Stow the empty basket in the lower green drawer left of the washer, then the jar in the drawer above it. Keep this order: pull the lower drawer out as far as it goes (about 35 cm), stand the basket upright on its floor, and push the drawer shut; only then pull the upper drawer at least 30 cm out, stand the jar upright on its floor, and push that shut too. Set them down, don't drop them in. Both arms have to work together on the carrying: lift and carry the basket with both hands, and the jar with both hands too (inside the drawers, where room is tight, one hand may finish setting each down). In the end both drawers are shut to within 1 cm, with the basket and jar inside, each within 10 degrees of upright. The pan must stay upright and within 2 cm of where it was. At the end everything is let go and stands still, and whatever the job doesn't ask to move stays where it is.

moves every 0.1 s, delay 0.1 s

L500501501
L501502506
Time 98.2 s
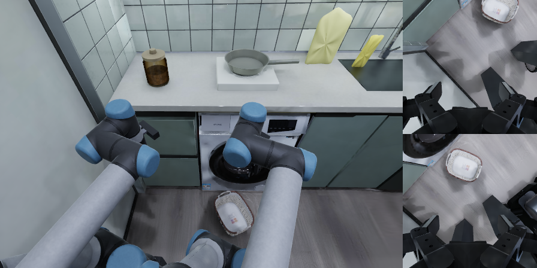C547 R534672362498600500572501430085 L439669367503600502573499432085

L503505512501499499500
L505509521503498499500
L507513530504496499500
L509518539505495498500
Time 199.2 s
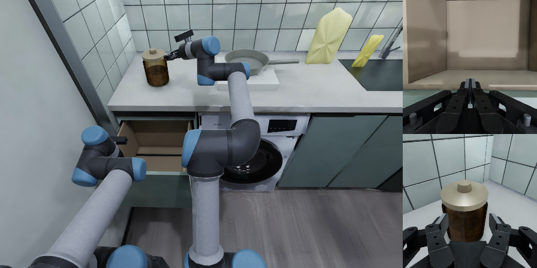C547 R457616498430539560565500576060 L406696379501598518600500497001

hold
hold
hold
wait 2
L501478507500501500540
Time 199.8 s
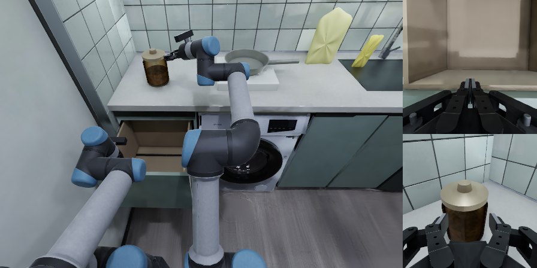C547 R456616498430539560565500576060 L406697378501598518600500497001

L501456513500501500540
L503442531503501500540
L505435546506502500540
L508436562510503500535
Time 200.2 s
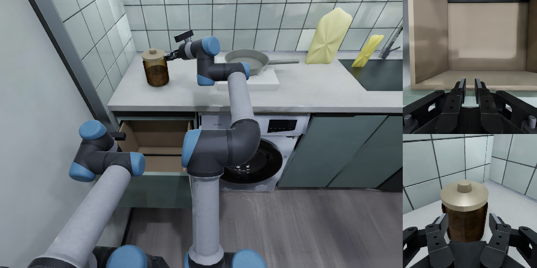C547 R456616498430539560565500576060 L406689381501598518600500497023

L507451552509503500520
L509454559510503499509
L510455565511503499509
L512452573513504499500
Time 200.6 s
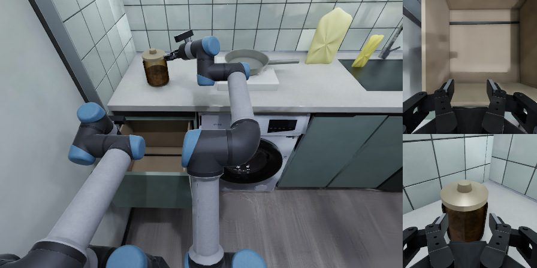C547 R456617498430539560565500576060 L408677394501597525600500495050

L510461560511503499500
L511459564511504499500
L512457567512504499500
L513453575513504499500
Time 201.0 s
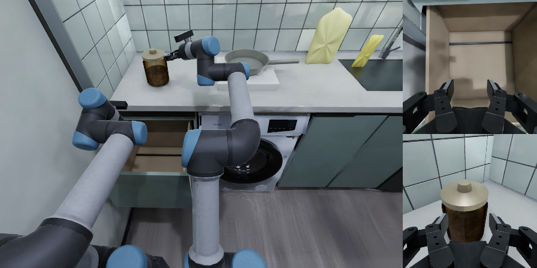C547 R456617498430539560565500576060 L410667409503594533600499493050

L511461561511503499500
L512459564511504499500
L512457567512504499500
L513453574513504499500
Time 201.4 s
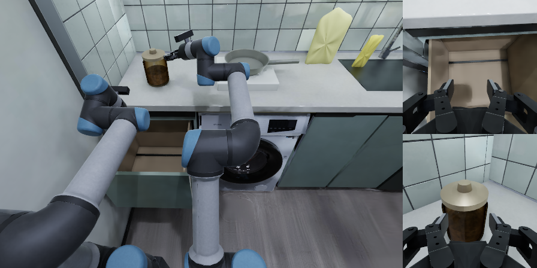C547 R456617498430539560565500576060 L413658424505591541600499491050

L511461560510503499500
L512459564511504499500
L513457567512504499500
L514453574513504499500
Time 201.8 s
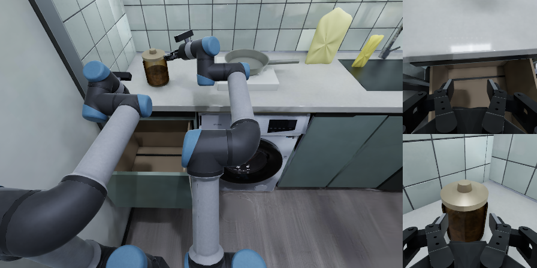C547 R456617498430539560565500576060 L415648439507587549599499488050

L512461560511504499500
L512459563511504499500
L513457566512504499500
L514453574513504499500
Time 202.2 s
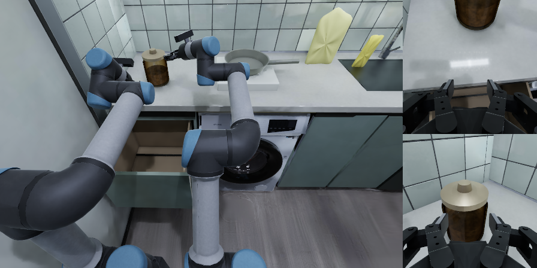C547 R456616498430539560565500576060 L418639454509582556599499486050

L512462560511503499500
L512459563511503499500
L513457566512504499500
L514453573513504499500
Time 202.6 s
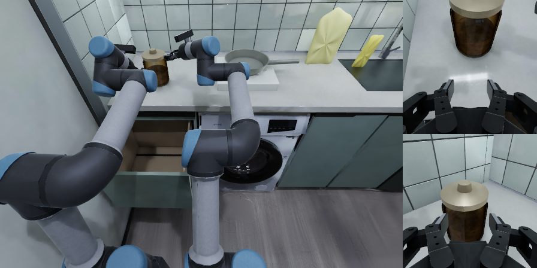C547 R456616498430539560565500576060 L421629469511577563599499484050

L512462559510504499500
L513460562511504499500
L513458565512504499500
L514453572513504499500
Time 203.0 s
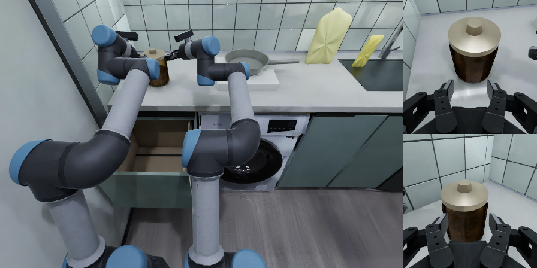C547 R456616498430539560565500576060 L423619485514570570598500481050

L512462558510503499500
L509473542507502499500
L507485524504502500500
L506492513
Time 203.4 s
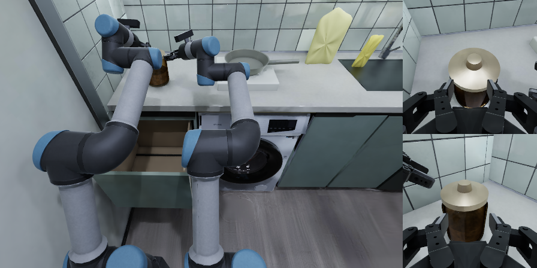C547 R456616498430539560565500576060 L426610498516564575598500479050

L505496507
L505498504
L505498502
L504499501
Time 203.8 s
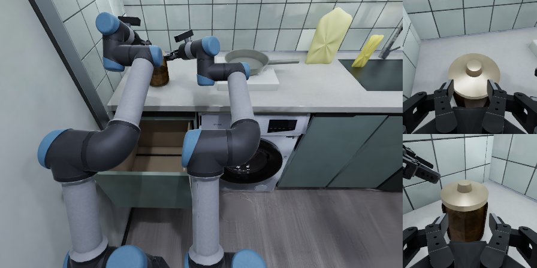C547 R456616498430539560565500576060 L426609501516563576598501478050

L503500500
hold
hold
hold
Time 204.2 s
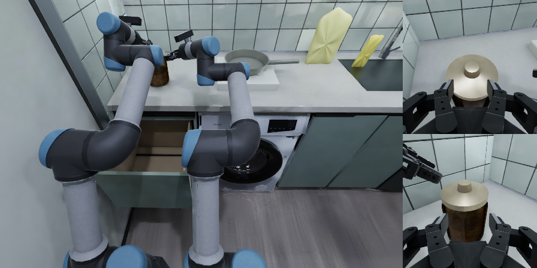C547 R456616498430539560565500576060 L427609501517563576597501478050

hold
hold
hold
L499498499
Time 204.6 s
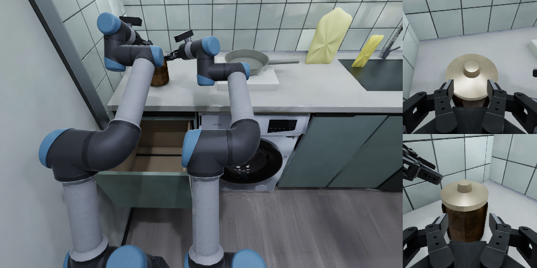C547 R456616498430539560565500576060 L427609501517563575597501478050

L499498499
L499498499
L499498500
L499499500
hold
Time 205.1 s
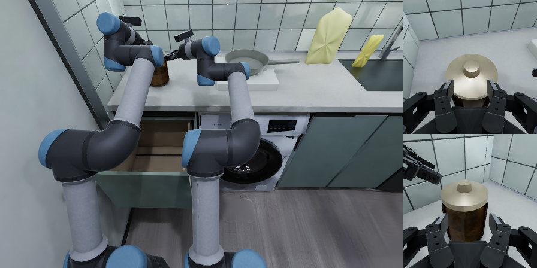C547 R456616498430539560565500576060 L427609501517563576597501478050

hold
R497504501 L500502505
R495508502 L502505510
R493512503 L503508516501500499500
R491516503 L505511520
R489519504 L506513522
R489521504 L507513523
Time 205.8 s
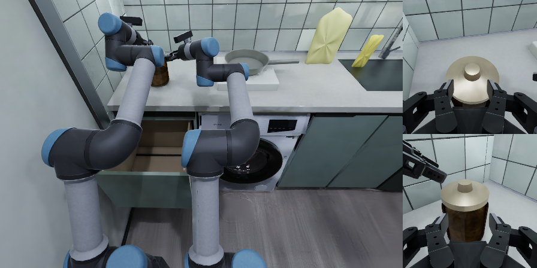C547 R455618498430539560565499576060 L428610504517563576598500478050

R488522505 L508514523
R490519504 L507512520
R490518505 L507513519
R489517505 L506514518
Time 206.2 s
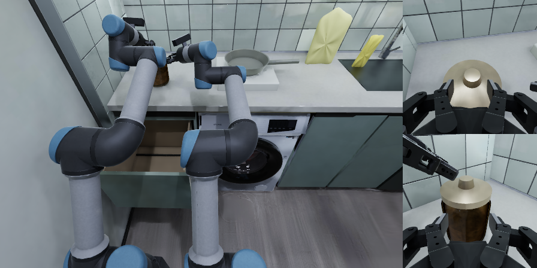C547 R453621499430539560565499576060 L429612508517562576598500478050

R489516506 L506514518
R489516506 L506515517
R490514506 L506514516
R490512505 L506514515
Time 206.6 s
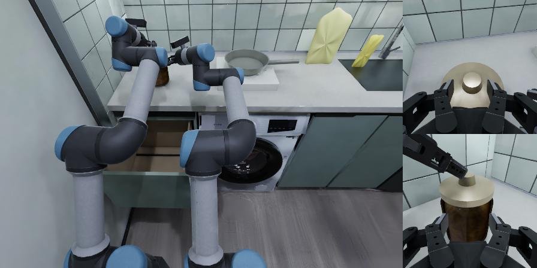C547 R451624500430539560565500576060 L430614512517562577598500478050

R491511505 L505513514
R492510504 L505512513
R492509504499499500500 L505511512
R493508504 L504510510
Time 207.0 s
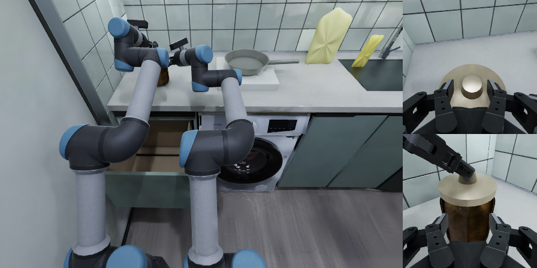C547 R449626501430539560565500576060 L431616515517562577598500478050

R493507504 L504509507
R493506505 L504508505
R493505505 L503508504
R493505505 L503507503
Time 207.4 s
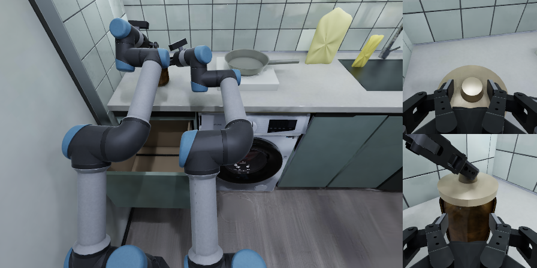C547 R448627502430539560565500576060 L431617517517562577598500478050

R493505505 L503507502
R493505504 L503507502
R494505504 L503507502
R494505504 L503506502
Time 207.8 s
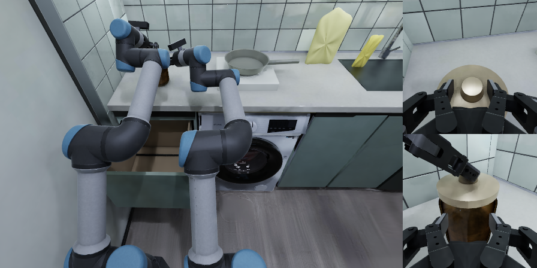C547 R447628503430539559565500576060 L431618517517562576598500478050

R494504504 L503505502
R495504504 L503505501
R495504504 L502505501
R495504504 L501505501
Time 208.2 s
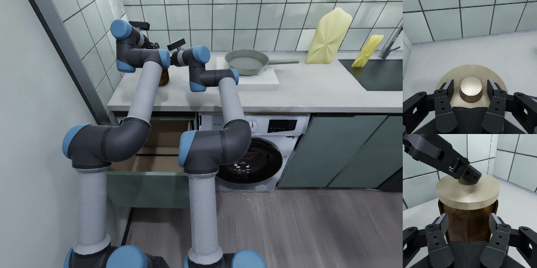C547 R446628504430539559565500576060 L431619517517562576598500478050

R495504504 L500504501
R495504504 L500503500
R495505503
R495505503
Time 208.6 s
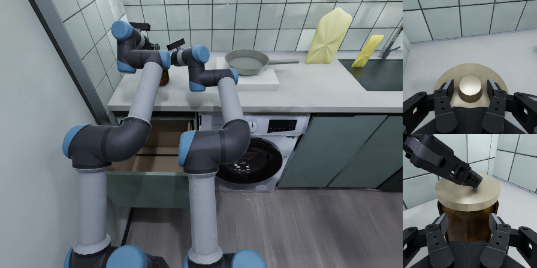C547 R445628504430539559565500576060 L432620517517562576597500478050

R495505503
R495504503
R496504502
R497504502
